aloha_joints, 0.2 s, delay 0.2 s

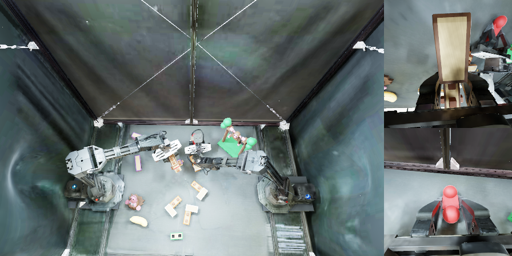R joints -18 36 10 -85 51 127, 313 -25 24, 86 13 -50, 15 -99 0, 34. L joints 26 5 15 -4 61 -93, 155 100 124, 1 -18 -98, 50 -85 17, 31. Camera -223 8 1241, 45 -1 -89, 1 -100 2
[0.455, 0.079, 0.256, -0.071, 1.060, -1.628, 0.50, -0.314, 0.626, 0.166, -1.476, 0.892, 2.222, 0.56]

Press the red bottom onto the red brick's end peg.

[0.425, 0.116, 0.302, -0.440, 1.086, -2.044, 0.00, -0.213, 0.354, 0.289, -1.322, 1.024, 2.286, 0.00]
